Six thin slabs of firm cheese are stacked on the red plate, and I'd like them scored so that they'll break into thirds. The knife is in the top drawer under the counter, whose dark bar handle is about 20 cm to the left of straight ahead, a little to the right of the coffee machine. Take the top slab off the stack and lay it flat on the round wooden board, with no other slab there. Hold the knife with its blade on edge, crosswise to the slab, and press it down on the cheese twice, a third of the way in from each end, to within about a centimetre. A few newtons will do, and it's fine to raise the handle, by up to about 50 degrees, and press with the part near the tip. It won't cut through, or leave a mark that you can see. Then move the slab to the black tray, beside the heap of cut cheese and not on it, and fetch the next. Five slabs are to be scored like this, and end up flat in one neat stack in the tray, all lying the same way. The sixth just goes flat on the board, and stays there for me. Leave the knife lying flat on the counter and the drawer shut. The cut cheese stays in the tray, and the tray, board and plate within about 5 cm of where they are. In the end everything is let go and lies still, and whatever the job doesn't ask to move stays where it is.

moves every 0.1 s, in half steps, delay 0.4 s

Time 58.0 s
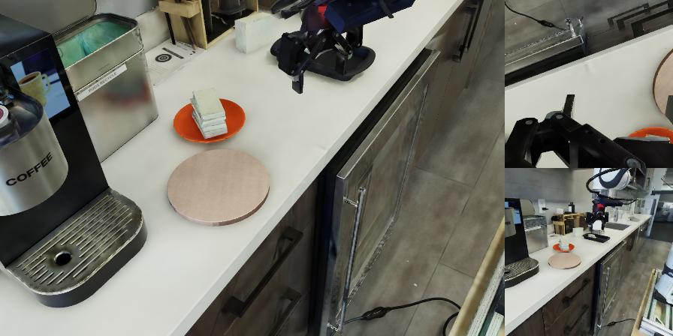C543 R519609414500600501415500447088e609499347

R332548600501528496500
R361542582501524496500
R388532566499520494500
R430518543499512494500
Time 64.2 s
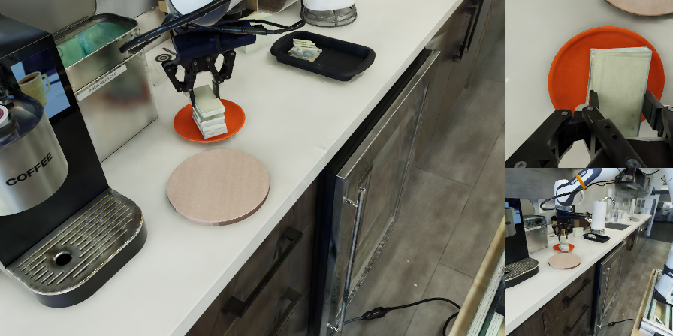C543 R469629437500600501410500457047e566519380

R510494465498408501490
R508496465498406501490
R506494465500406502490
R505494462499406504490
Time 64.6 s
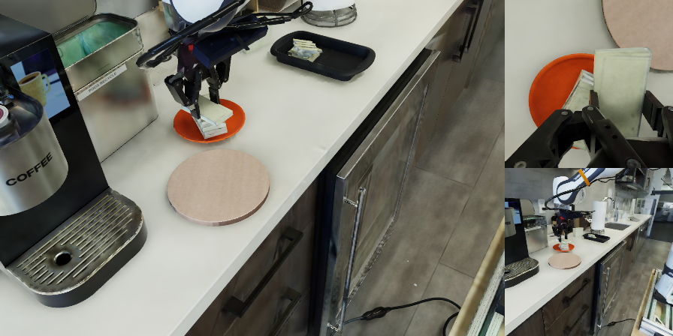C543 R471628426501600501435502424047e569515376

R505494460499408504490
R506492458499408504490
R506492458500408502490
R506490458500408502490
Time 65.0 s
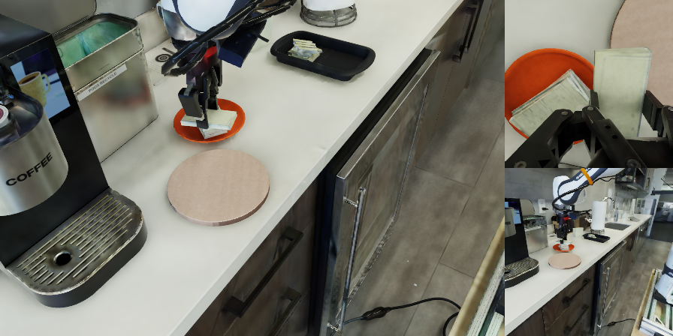C543 R472628419502600501475501403047e571513375

R504492456499408504490
R505496454499408504490
R505502452499408504490
R503518451499416504490
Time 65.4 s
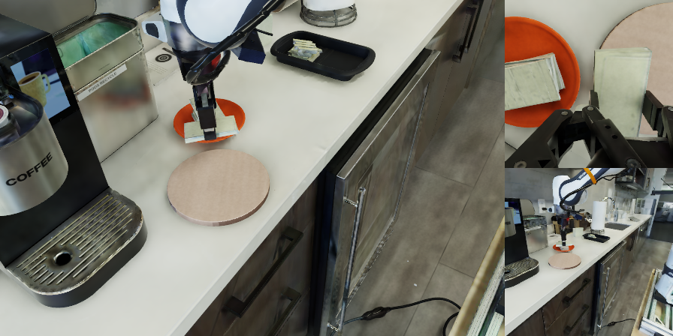C543 R473628412502600501519500402047e573511373

R503532451499426504490
R501546459499446504490
R498554467499460504490
R492548482499474504490
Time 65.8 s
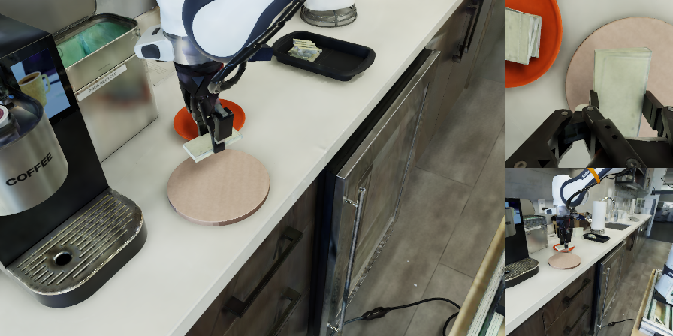C543 R475629403502600501559499419047e575509371

R485540494497482503490
R481532502497488503490
R476526507497492505490
R475524509497494505490
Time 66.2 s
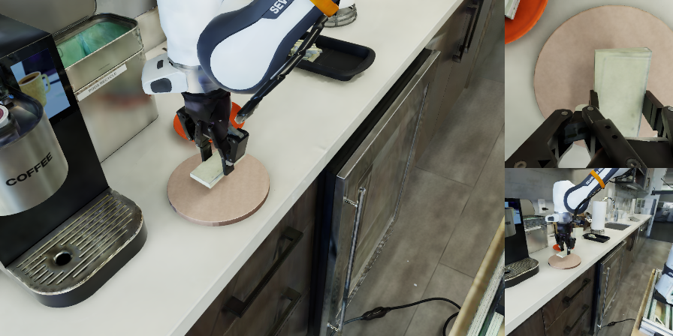C543 R477636395502600501578500437047e575509370

R475524509497494505490
R477518511497494503490
R477512511497496503490
R476506513
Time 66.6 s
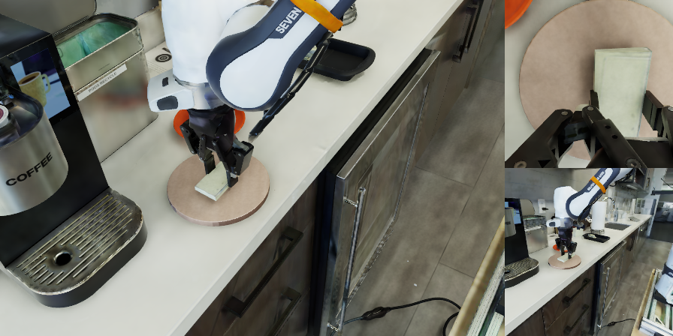C543 R478641394502600501580499440047e573510371

R476502513
R476502513
R476502513
R479502511
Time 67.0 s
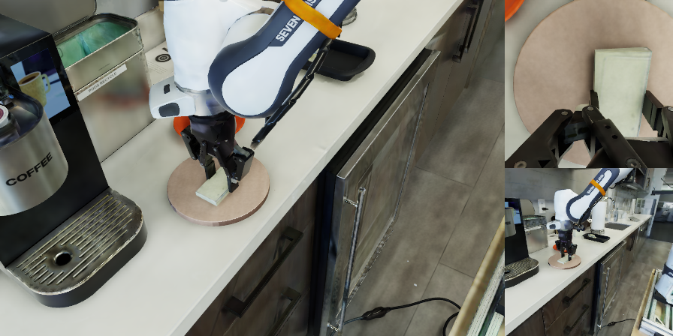C543 R478644393502600501580499441047e572511372

R481500510
R486500505
R493500503
hold
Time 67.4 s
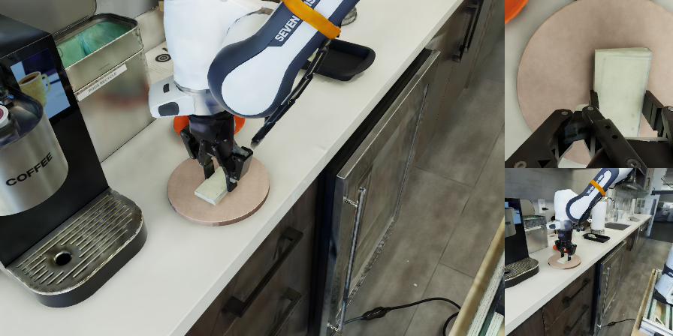C543 R477644394501600501581500441047e572511372

hold
R502498499
R503498497
R503498497
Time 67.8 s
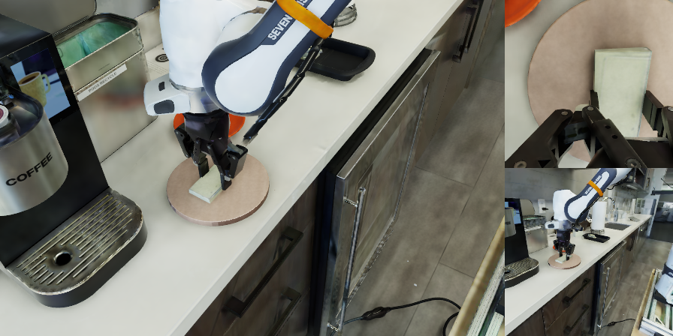C543 R475644395500600500581500442047e571512374

R503498497
R503498497
R503498497
R503498497
R503498497
R503498497500500500540
R503498497500500500540
R505498497500500500540
R504496499500500500534
R505476497500500500526
R507456497500500498517
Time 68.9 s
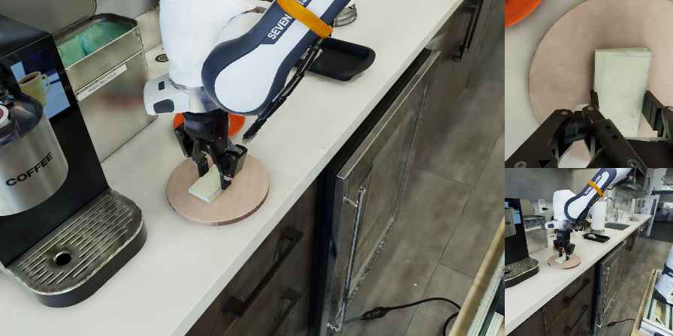C543 R475644395499600500581500442050e571512374

R519418480500500498508
R529384464
R554398429511502505500
R579424400522504509500
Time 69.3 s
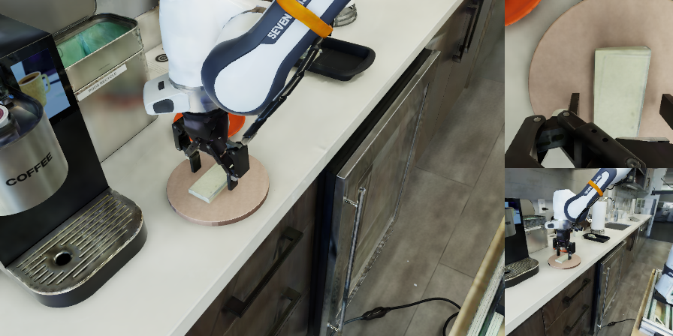C543 R475643395499600500581500442084e572512373

R603476376532508512500
R611514368539512517500
R612538373544512521500
R609546380546512523500
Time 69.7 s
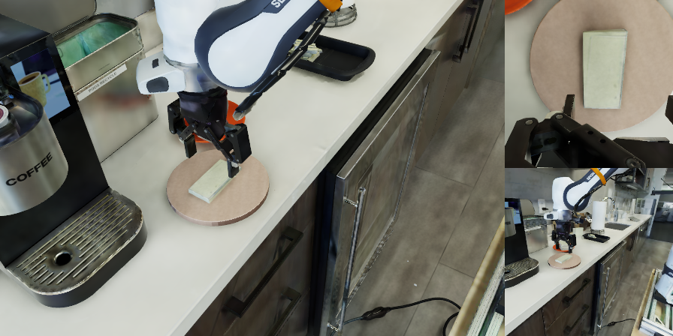C543 R476631389499600500581501442088e578507366

R597564394547512526500
R584578405547510528500
R559596434543508527500
R531588456531506524500e428520551
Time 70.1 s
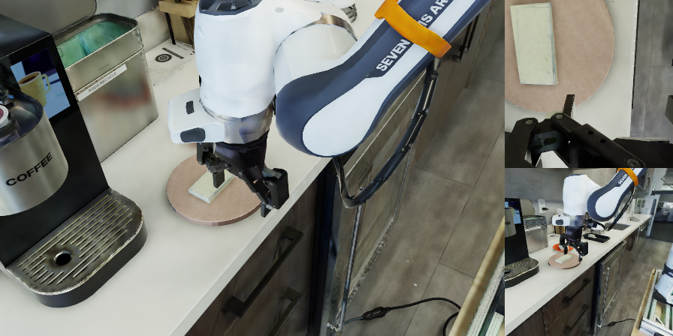C543 R490633368495598517579514440088e589501351

R516616467529504523500e372546599
R500640475526504521500
R488660472524504520500
R467658476513504515500
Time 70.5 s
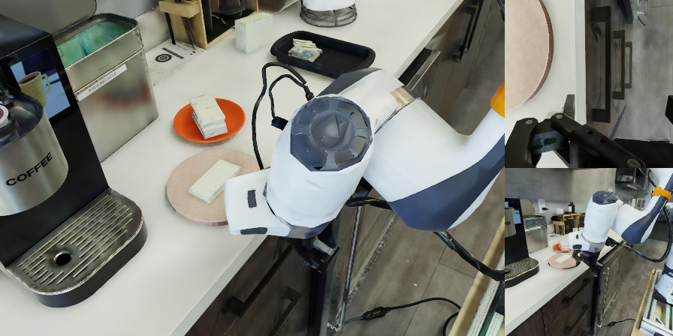C543 R504643356488591540575535444088e590501346

R454652485506504510500
R450628496501504506500
R450604504499504504500
R461570501
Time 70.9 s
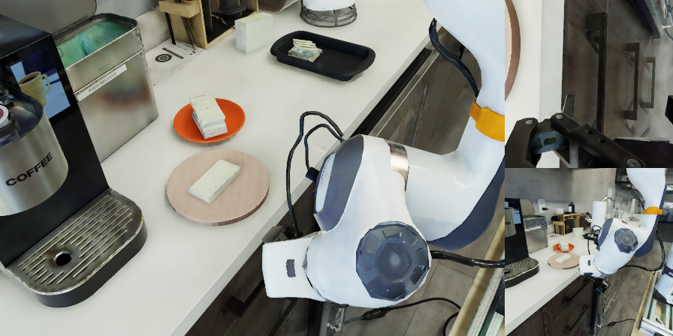C543 R508659356480580556571551452088e574507357

R470542495501500506500
R480520491500498508500
R484510490502498509500
R485506492502498509500
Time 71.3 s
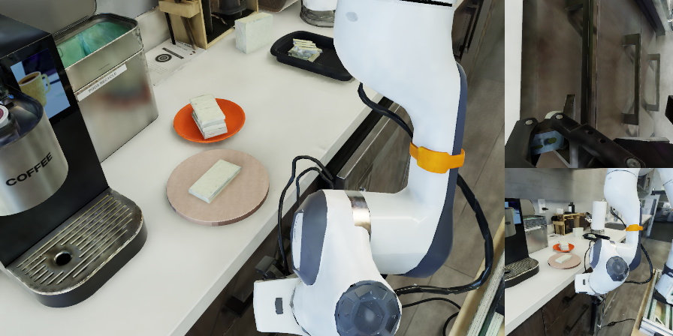C543 R504675356481579558570553451088e556521367

R487506493503498507500
R489506493501498506500
R495506497
R498504500
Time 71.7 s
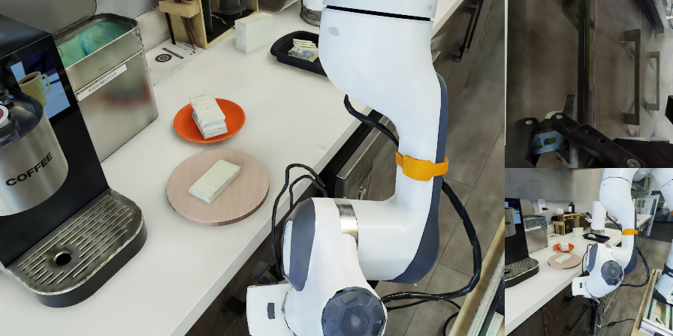C543 R502679356481580557569552451088e552525369

hold
hold
hold
R498506501
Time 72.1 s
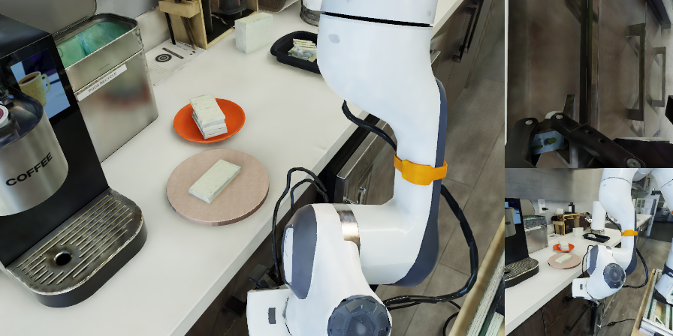C543 R500679355478578558568555452088e552526368

R493514504
R490520506
R490524508
R488526505
R488526505
R489524504
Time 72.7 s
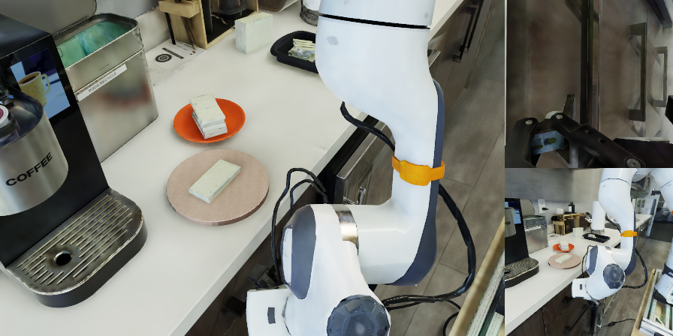C543 R500680356477578558568555452088e551526368

R489524504
R491522504
R491522504
R493516503
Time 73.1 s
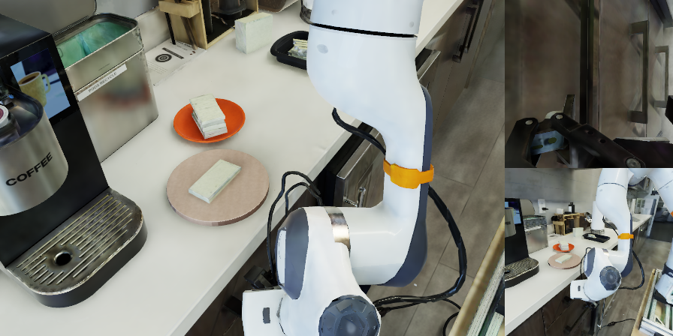C543 R498683358478579558568555452088e549529370

R496510501
R498504500
hold
hold
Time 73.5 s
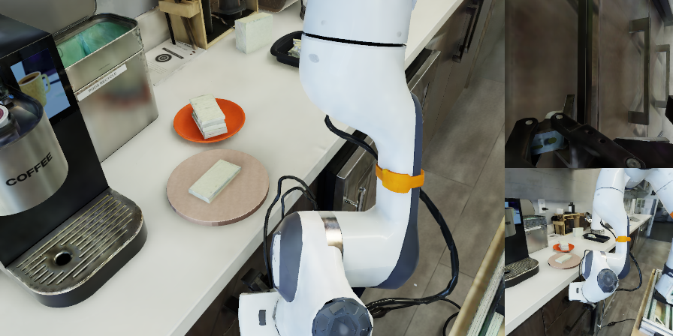C543 R497686358478579557568554451088e547532371

R510490492499500496460
R522480485496500491460
R534472479493500488460
R550468471488500481460
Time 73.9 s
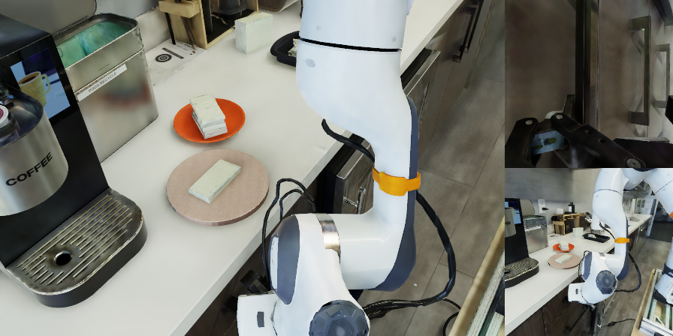C543 R496688358478579557568555451088e546533371

R579470453485500478460
R598472441483500477462
R623480424484500480472
R640488414488500483481
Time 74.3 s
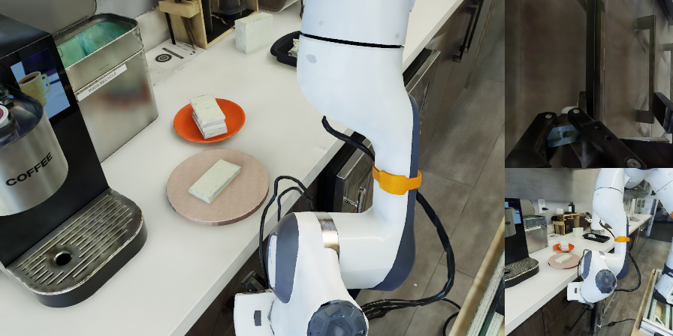C543 R495685358477578558568555452062e547532370

R649494408489500485490
R655498403490502489500
R652500406492502492500
R646498411494504492500
